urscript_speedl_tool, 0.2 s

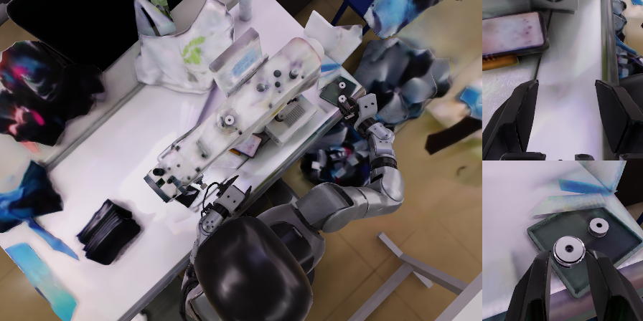R 329 748 238, -36 50 79, 91 2 41, 25. L 6 728 -22, 55 52 65, 76 0 -65, 45. Camera 792, 0 100 7, 100 0 0

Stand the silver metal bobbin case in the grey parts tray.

speedl(in_tool([0.001, -0.001, -0.001, 0.00, 0.00, 0.00]), a=5) # right
rq_move(198) # right
speedl(in_tool([0.000, 0.000, 0.000, 0.00, 0.00, 0.00]), a=5) # left
rq_move(112) # left
